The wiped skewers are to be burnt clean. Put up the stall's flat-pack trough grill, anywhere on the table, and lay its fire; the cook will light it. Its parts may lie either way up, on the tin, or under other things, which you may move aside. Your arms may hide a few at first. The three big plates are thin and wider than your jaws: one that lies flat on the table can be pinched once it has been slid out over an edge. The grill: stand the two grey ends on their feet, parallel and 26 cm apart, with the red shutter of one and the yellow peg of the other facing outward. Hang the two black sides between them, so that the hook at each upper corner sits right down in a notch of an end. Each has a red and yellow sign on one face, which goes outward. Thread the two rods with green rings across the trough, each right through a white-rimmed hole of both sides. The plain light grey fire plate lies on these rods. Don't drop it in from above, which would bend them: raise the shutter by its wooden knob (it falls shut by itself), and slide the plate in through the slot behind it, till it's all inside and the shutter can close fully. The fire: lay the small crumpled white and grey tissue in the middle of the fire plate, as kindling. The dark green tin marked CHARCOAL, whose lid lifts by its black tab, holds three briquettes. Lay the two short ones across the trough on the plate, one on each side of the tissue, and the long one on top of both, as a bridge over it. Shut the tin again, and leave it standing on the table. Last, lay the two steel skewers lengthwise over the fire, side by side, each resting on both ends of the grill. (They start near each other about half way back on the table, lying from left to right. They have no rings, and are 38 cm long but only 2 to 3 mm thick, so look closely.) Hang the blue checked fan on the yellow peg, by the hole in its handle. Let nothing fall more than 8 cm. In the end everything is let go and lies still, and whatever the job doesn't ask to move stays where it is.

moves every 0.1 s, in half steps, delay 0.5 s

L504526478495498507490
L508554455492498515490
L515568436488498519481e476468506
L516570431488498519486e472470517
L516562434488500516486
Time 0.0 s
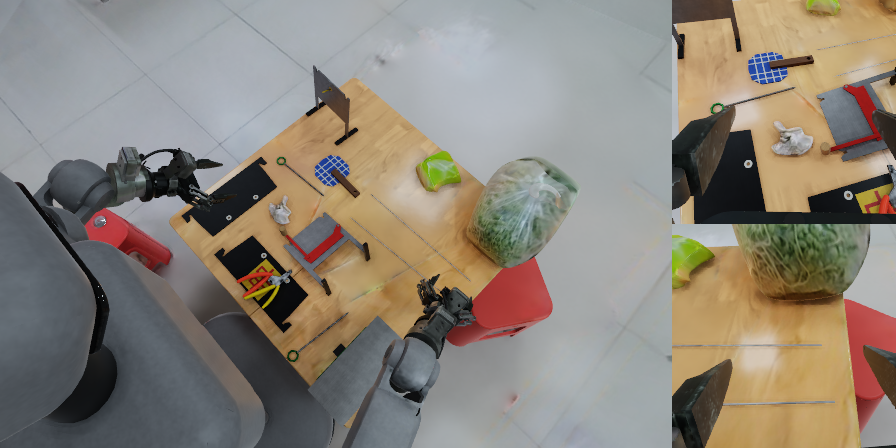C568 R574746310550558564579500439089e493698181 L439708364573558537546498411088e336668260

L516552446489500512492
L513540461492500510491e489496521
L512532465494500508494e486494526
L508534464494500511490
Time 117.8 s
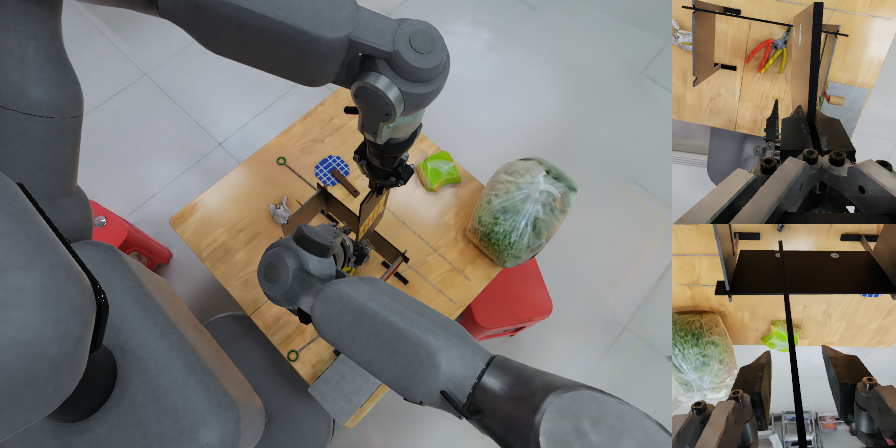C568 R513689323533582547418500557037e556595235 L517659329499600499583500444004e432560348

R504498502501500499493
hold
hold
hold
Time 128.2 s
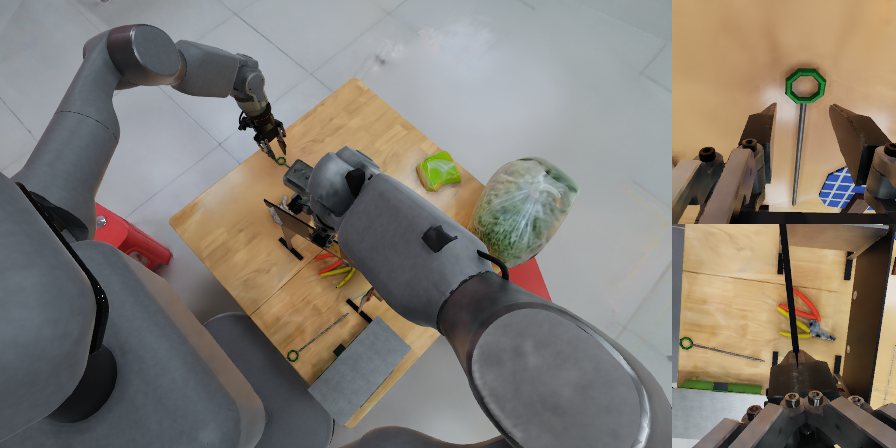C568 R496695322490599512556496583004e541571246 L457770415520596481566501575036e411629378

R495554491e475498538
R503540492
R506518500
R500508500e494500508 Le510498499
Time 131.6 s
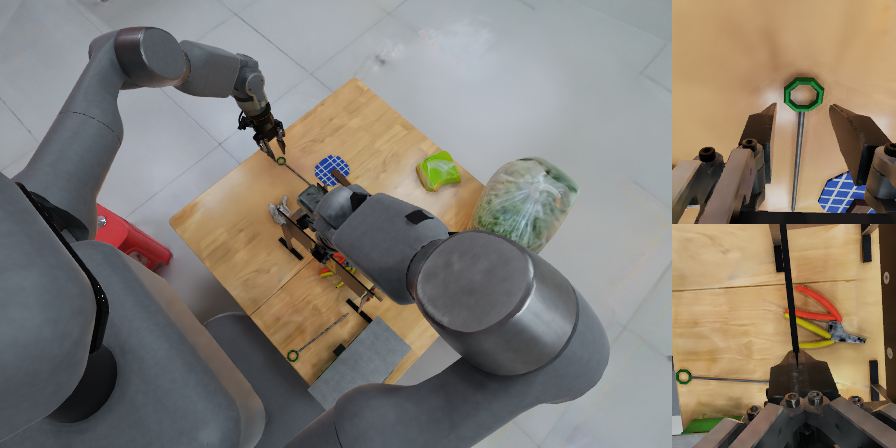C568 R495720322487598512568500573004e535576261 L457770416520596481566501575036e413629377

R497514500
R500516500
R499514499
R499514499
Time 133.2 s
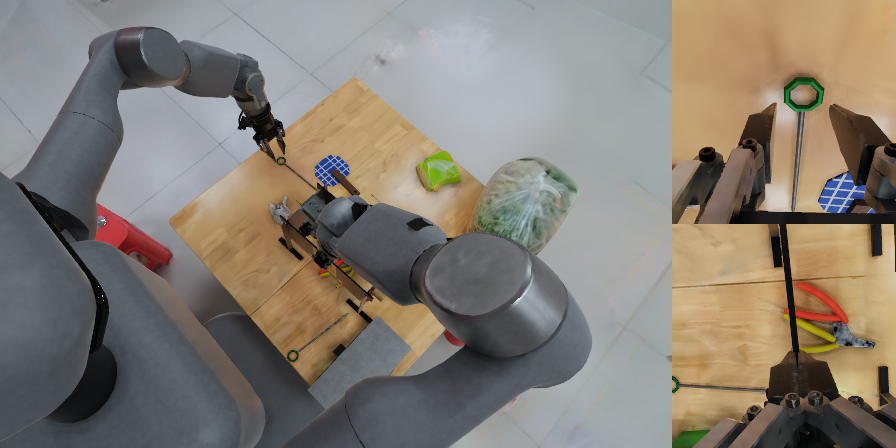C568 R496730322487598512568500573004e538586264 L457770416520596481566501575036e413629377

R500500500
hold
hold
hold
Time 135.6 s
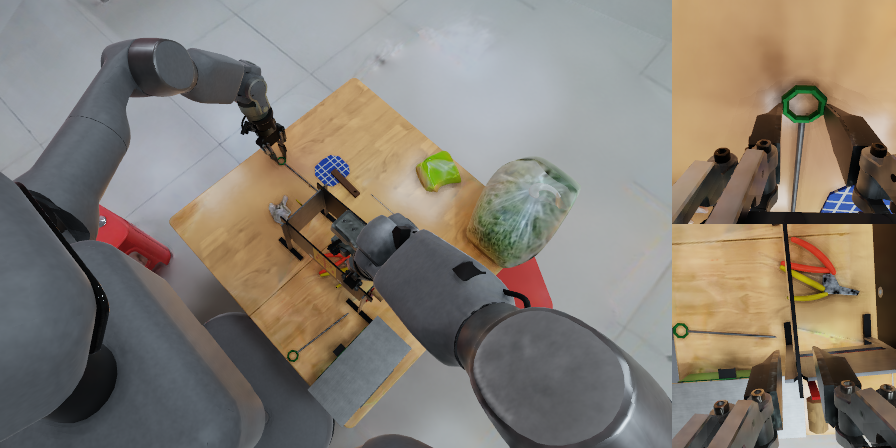C568 R510714307487598512568500573024e541569243 L458775415520596481567501575029e416633376

R530512462
R529512463
R527514465
R524516467 Le511496498
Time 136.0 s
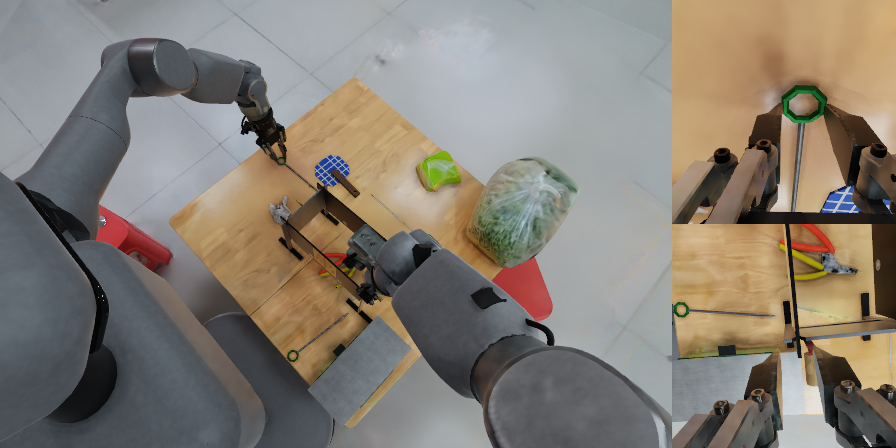C568 R518712299487598512568500573024e541565235 L458775415520596481567501575029e416633376

R518538473 Le511496498
R512552478
R505546482
R504538486e521532503
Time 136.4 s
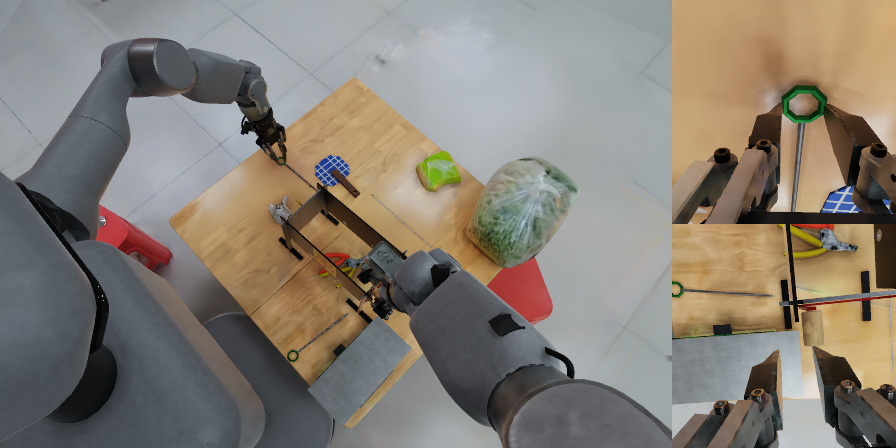C568 R525714293487598512568499573024e542566230 L458775415520596481567501575029e417633376

R505536490e521532500
R503534492
R502526493
R502522493
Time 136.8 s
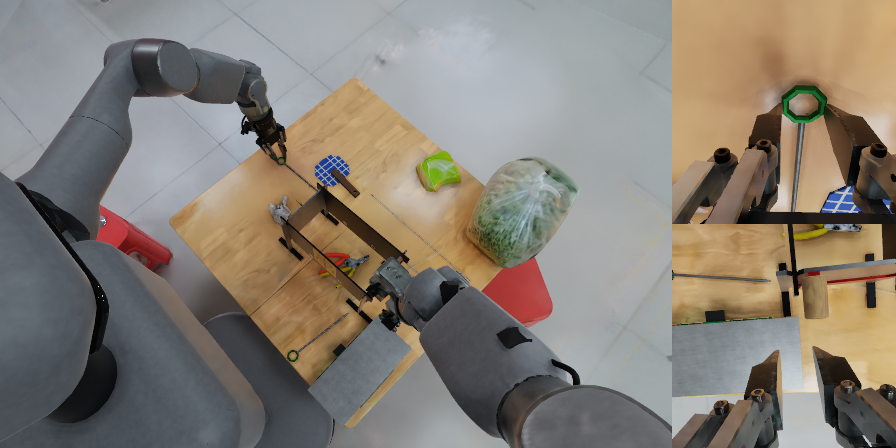C568 R528720289488598512568499573024e545569229 L458775415520596481567501575029e418633376

R502516493
R502512493
R500512494
R500516494
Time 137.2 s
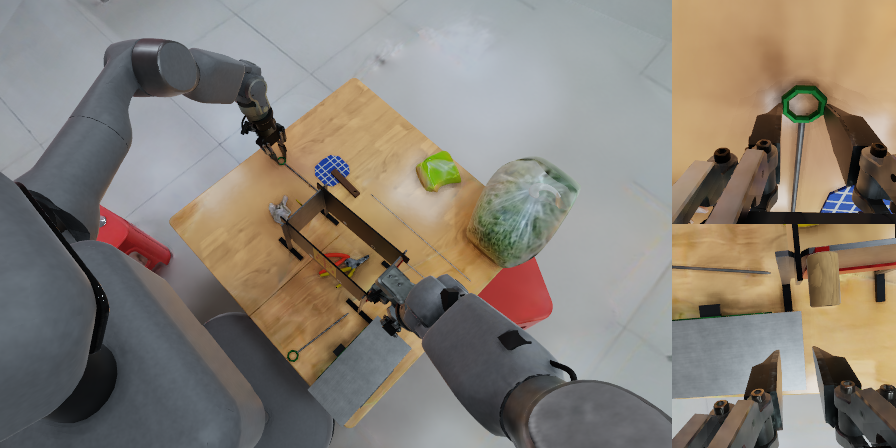C568 R529727287487598512568500573024e548574230 L458775415520596481567501575029e418633376

R502516493
R502516493
R500510494
R499506496
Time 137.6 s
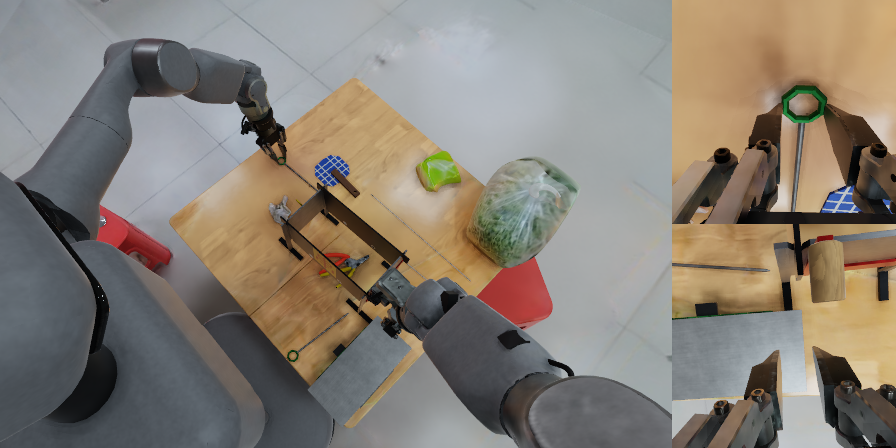C568 R530729287487598512568500573024e549576231 L458775415520596481567501575029e418633376

R499502496
R499502496
R499502496
R499502496
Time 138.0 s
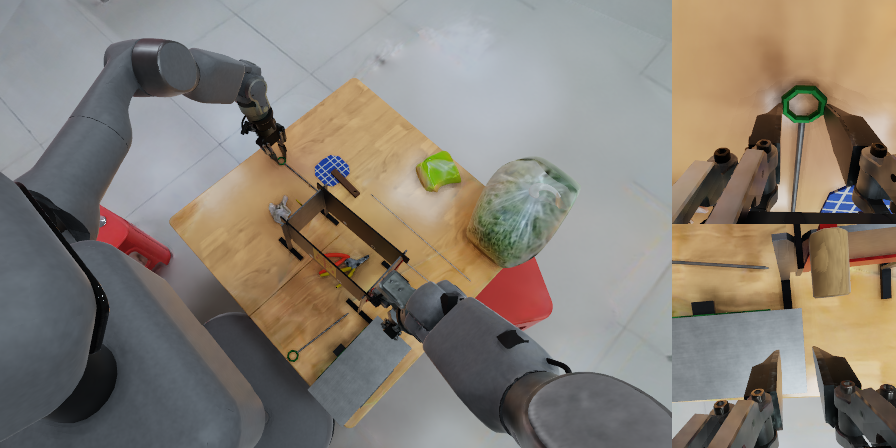C568 R530731286487598512568500573024e550578232 L458775415520596481567501575029e418633376

R499502496
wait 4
L497466500
L497430500
L480412499493490498490
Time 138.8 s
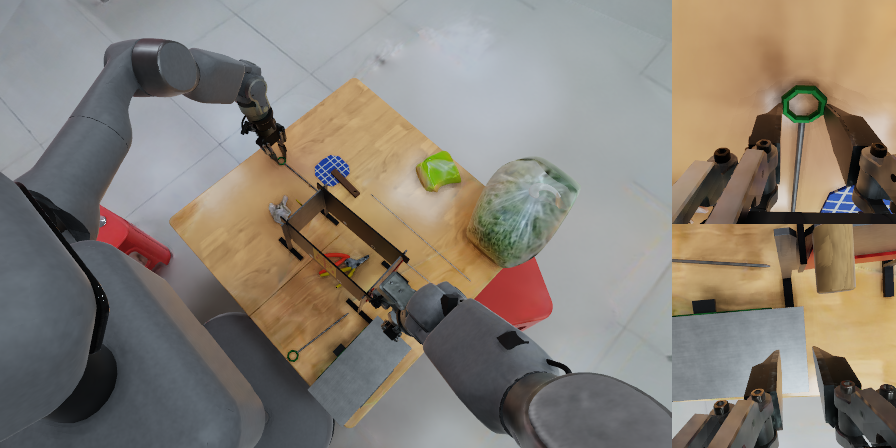C568 R530732286487598512568500573024e550578232 L458775415520596481567501575029e417632376

L461420489485480498490
L433432480477474499490
L431434474476472497490
L431434462476470497490
L432430451476470497490
L441432435476470497490
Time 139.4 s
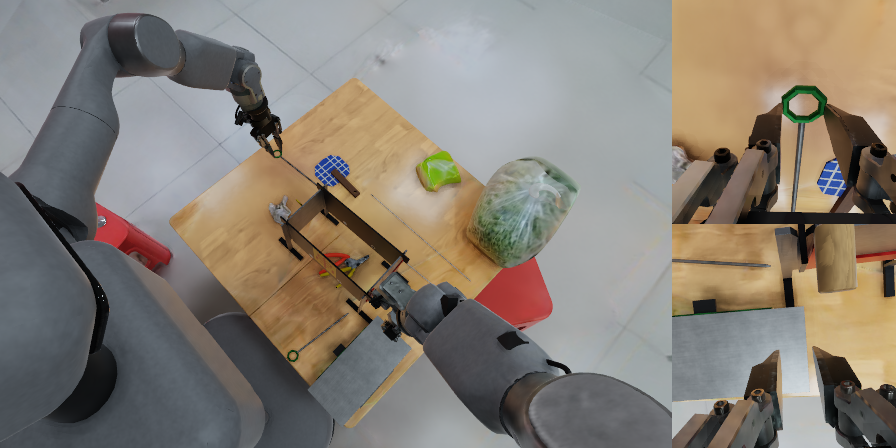C568 R530732286487598512568500573024e550578232 L454762415520596479563504577029e412622378

L446436428475470496490
L456442413475472496490
L461448406475472496490e408464464
L476452393475472496490e409470458
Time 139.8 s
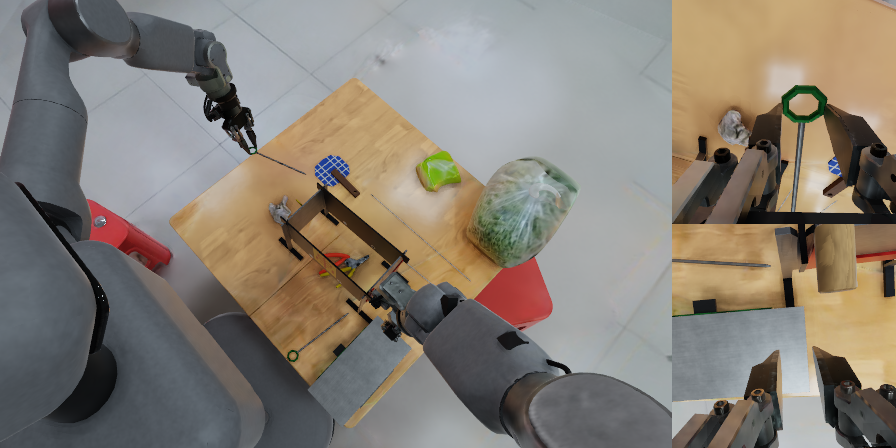C568 R530732286487598512568500573024e550578232 L438750409526591468546518587029e395613378

L480458389475472499490
L498460384475474496490
L509462384476474495490
L519464383478474496490
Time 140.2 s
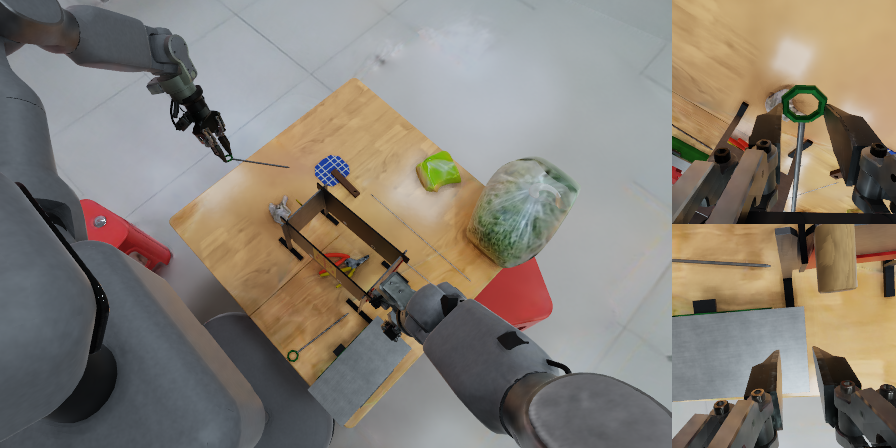C568 R530732286487598512568500573024e550578232 L426738394535585460526533591029e374604373

L523466382479476497490
L529466383479478497490
L536468384479478497490
L541470387480480499490
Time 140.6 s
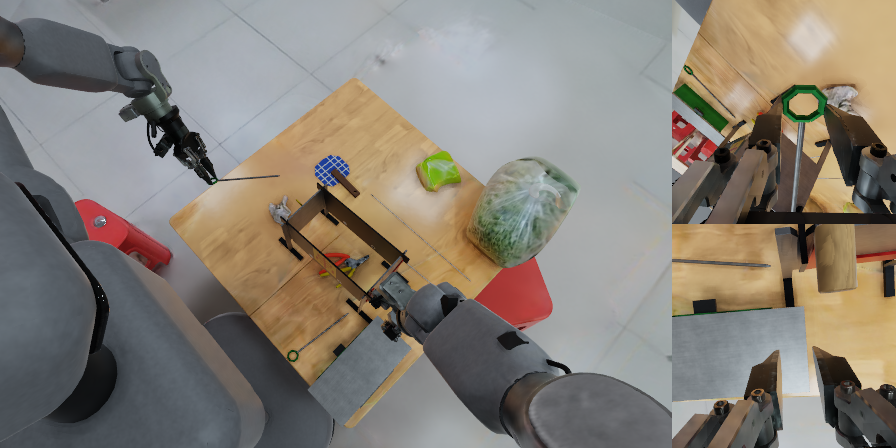C568 R530732286487598512568500573024e550578232 L421731372544577454508548587029e358599364

L547470388482480498490
L554474390482480498490
L557480390479480497490
L564488391480480496490
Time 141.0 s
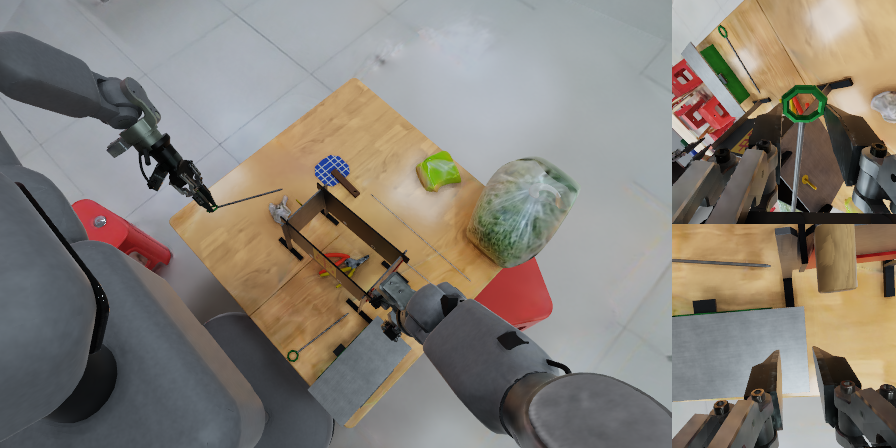C568 R530732286487598512568500573024e550578232 L426725350554569452493560579029e355592360

L564494391482482498490
L568500396482482498490
L570508399480480496490
L570510402480480496490
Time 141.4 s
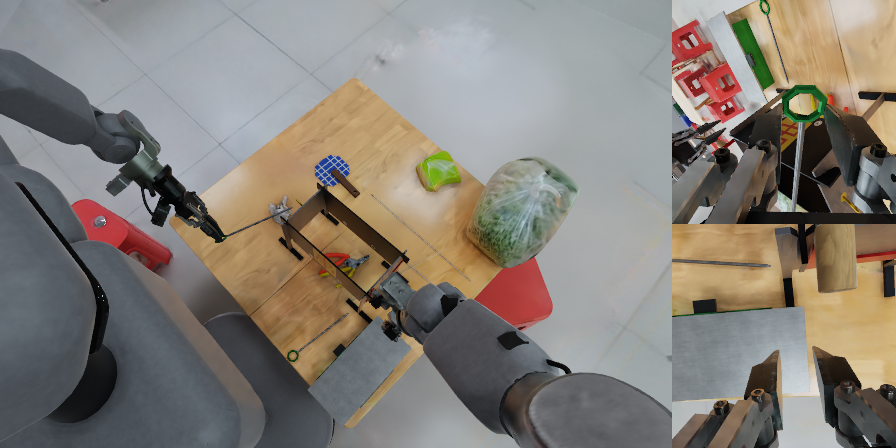C568 R530732286487598512568500573024e550578232 L436721330562563453481570569029e355590359

L570510405482480498490
L570504410483482496490
L567500413483482496490
L555506429486484496490
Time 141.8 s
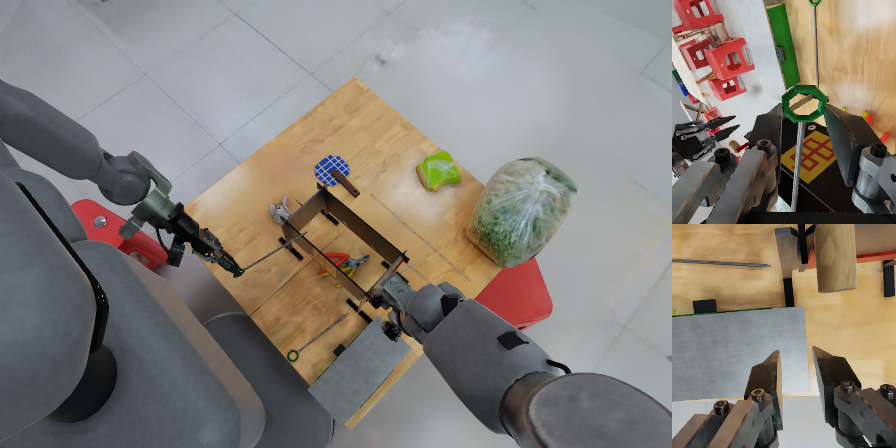C568 R530732286487598512568500573024e550578232 L448722309569557455473577557029e348604357

L544510441487488498490e481600423
L530532465493492498490e491580436
L519552483496492498490
L507580496
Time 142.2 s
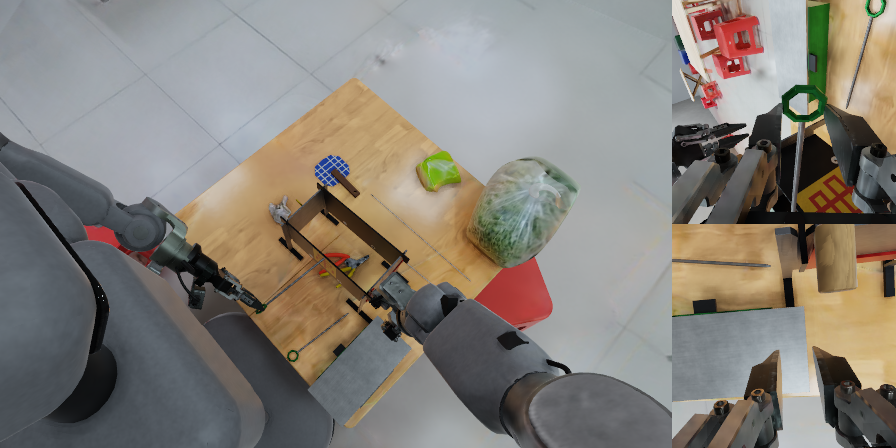C568 R530732286487598512568500573024e550578232 L461726291575552459466584543029e336632346

L504592502
L498590507
L498576507
L500554506
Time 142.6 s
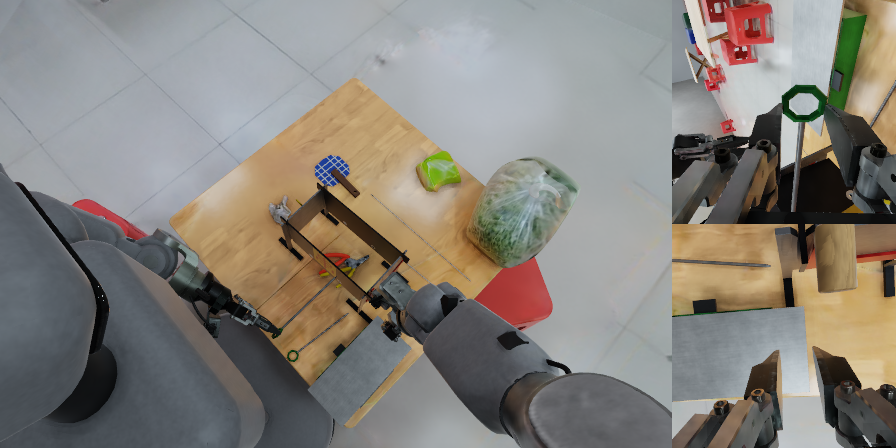C568 R530732286487598512568500573024e550578232 L469728280579547460465587535029e332651333

L503538506
L503520506
L501508504
hold
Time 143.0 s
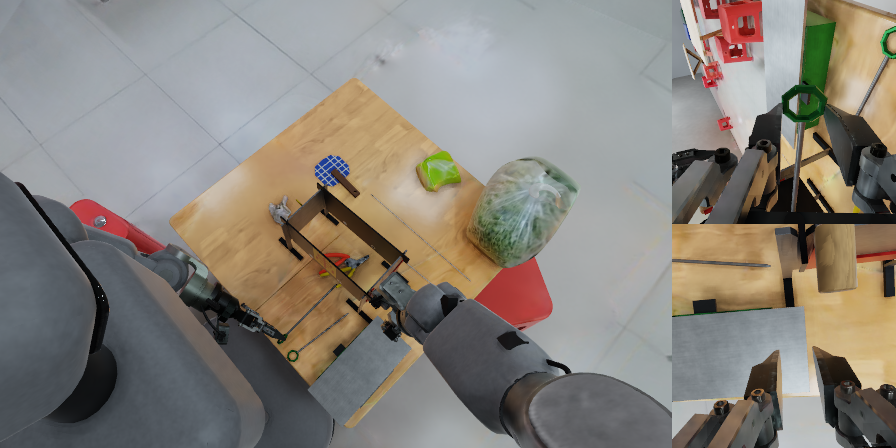C568 R530732286487598512568500573024e550578232 L470746279579547461465587533029e334663325

hold
L503498503
L503498503
hold
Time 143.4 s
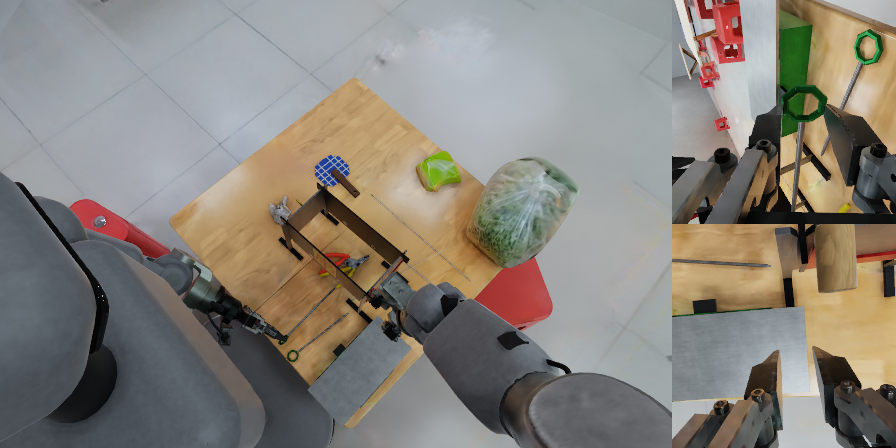C568 R530732286487598512568500573024e550578232 L469752279579547462464587533029e335666323

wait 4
L504498507
L509498513500498503490
L512498516
L515492514
L509494510
L507498507
L504500504
L505502506
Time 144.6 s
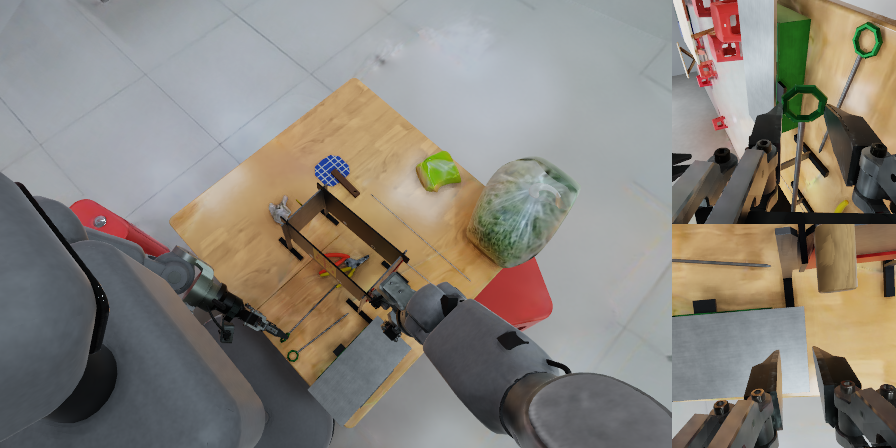C568 R530732286487598512568500573024e550578232 L470752281579548462463587533029e336667324

L508502503
L510502502
L510500505
L508496506
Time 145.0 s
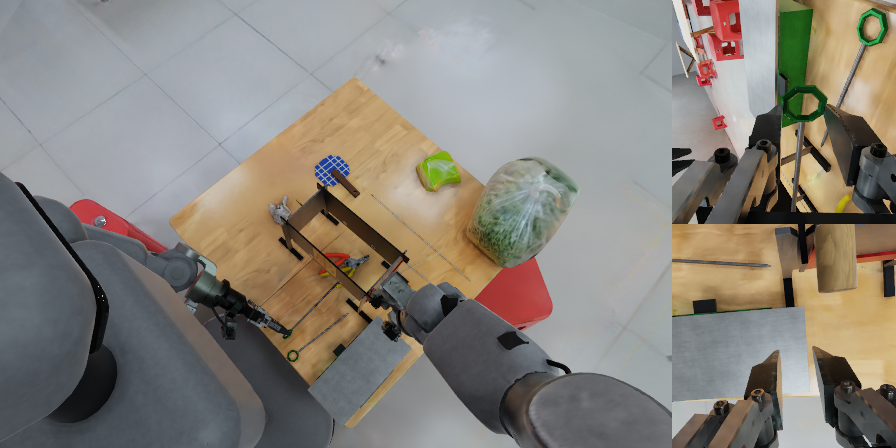C568 R530732286487598512568500573024e550578232 L472752283579548462463587533029e336667324

L507498507
L507498510
L504498507
L503500503
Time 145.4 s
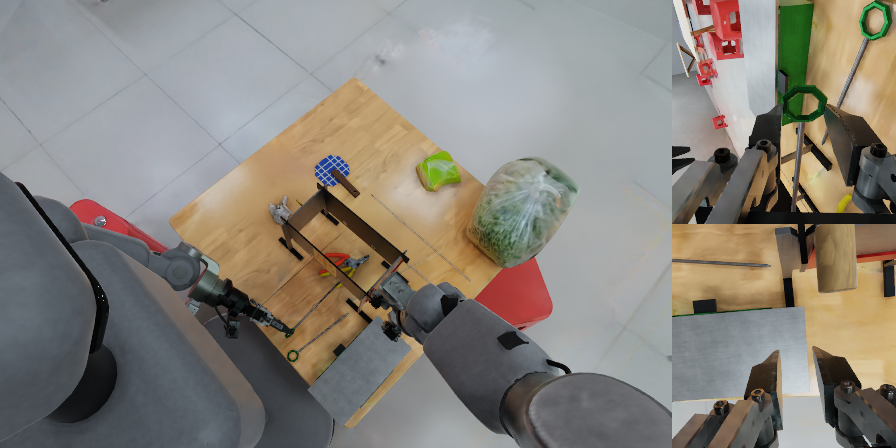C568 R530732286487598512568500573024e550578232 L473752283579548462463587533029e337668324

hold
hold
L511500512
L519500521
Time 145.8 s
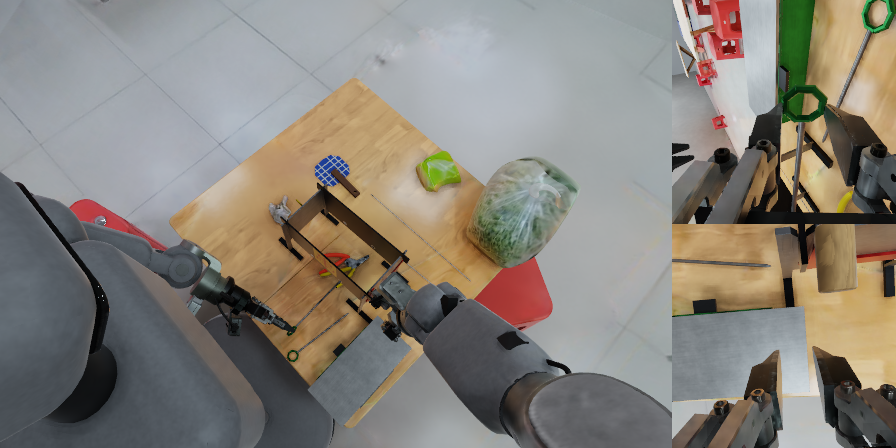C568 R530732286487598512568500573024e550578232 L474752284579548462463587533029e338669324

L525500528
L525500528
L531500534
L536500540
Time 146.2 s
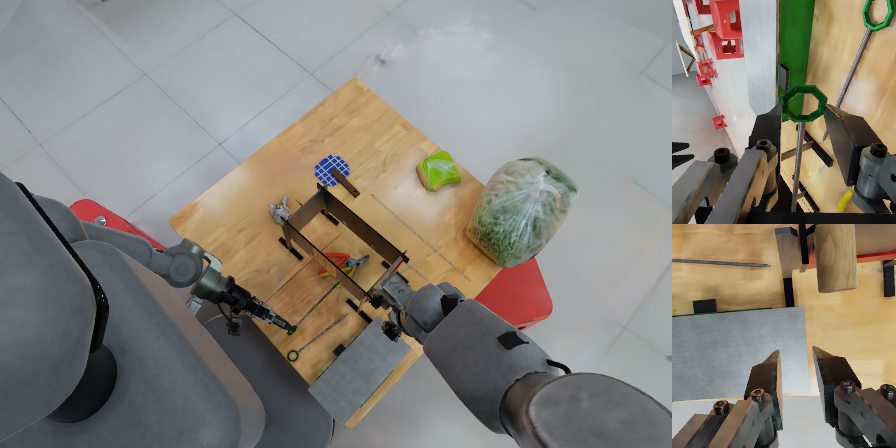C568 R530732286487598512568500573024e550578232 L475752285579548462463587533029e338669324

L539500543
L539500543
L537500542
L537500542
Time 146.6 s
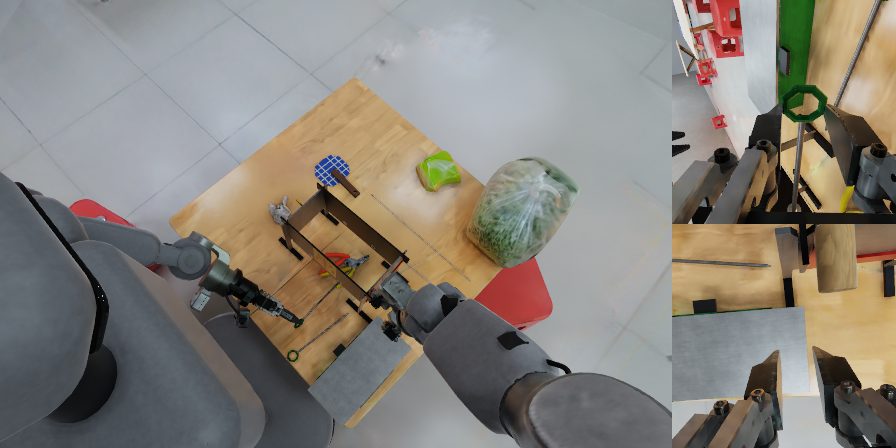C568 R530732286487598512568500573024e550578232 L479752290579548462463587533029e341671325

L523500525
L520500522
L522500521
L519500521
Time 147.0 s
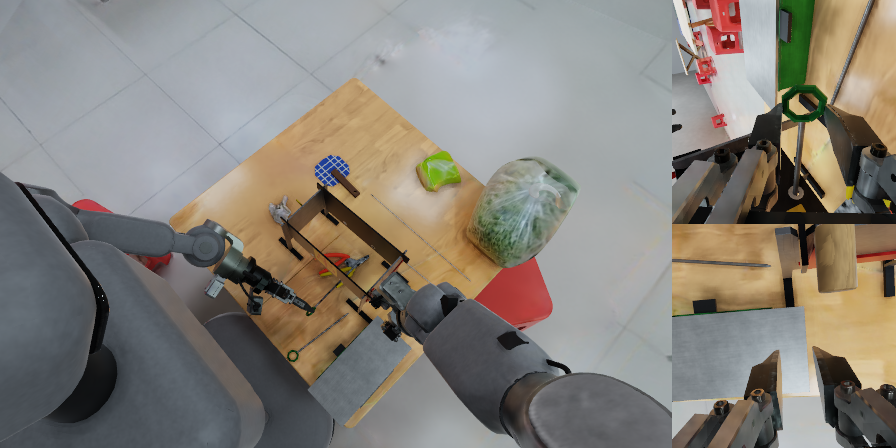C568 R530732286487598512568500573024e550578232 L486752297579548462463587533029e345675327

L513500515501500499490e510498518
L512502513e512498519
L511500512
L508500509499498501490
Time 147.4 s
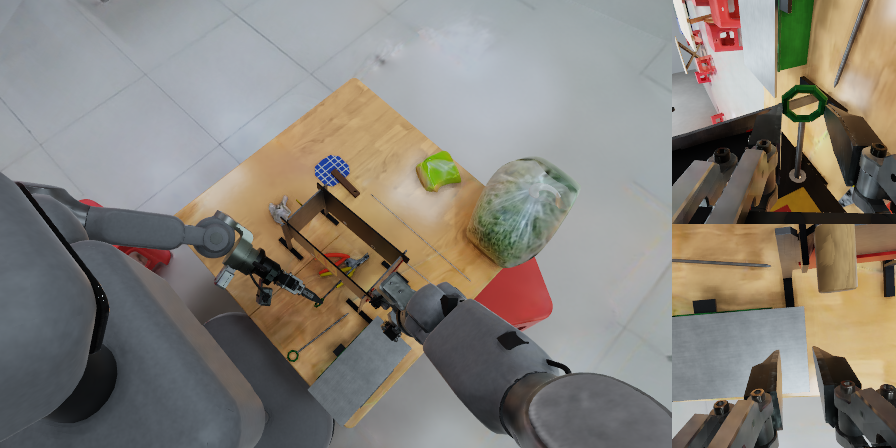C568 R530732286487598512568500573024e550578232 L491752302579548462463587533029e349678328

L506498503497498503490
L503498503496500504490
L501498504e507492520
L501500504500502503490e507490523
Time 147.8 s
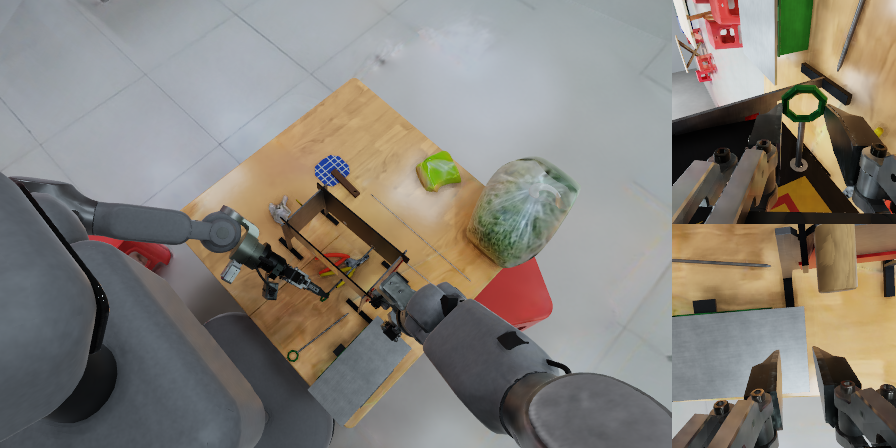C568 R530732286487598512568500573024e550578232 L494752305579548462463587534029e351679331

L499502501501504501490
L497502500501502499490
L499502499
L500502500503498497490
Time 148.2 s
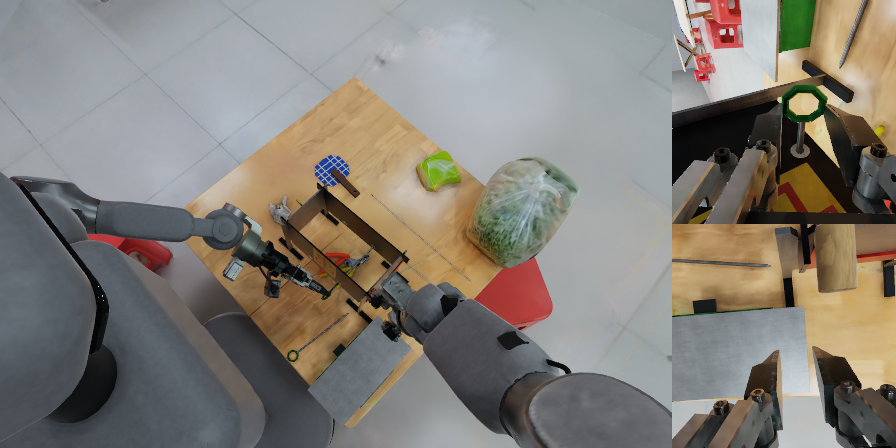C568 R530732286487598512568500573024e550578232 L495751306579548462462587531029e352679331

L503500500
L504498499500498500490e502496509
L504498502e506496513
L504500504
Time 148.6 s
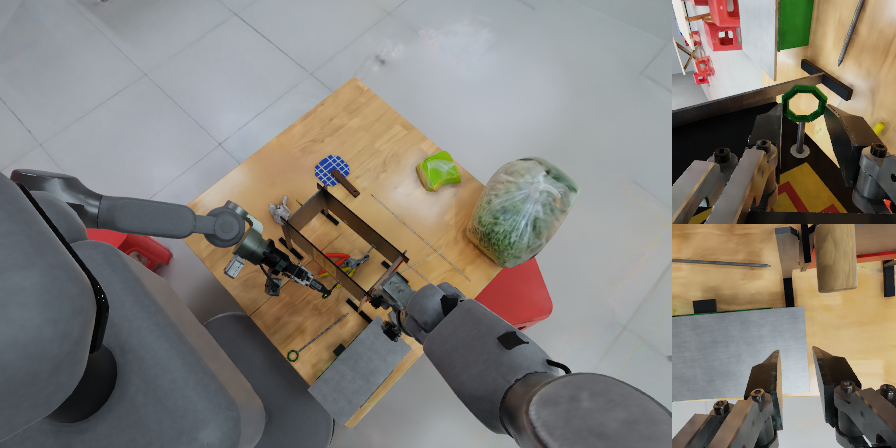C568 R530732286487598512568500573024e550578232 L495752307578549461462587532029e353678334

L505500506
L507502507503502497490
L504502504
hold
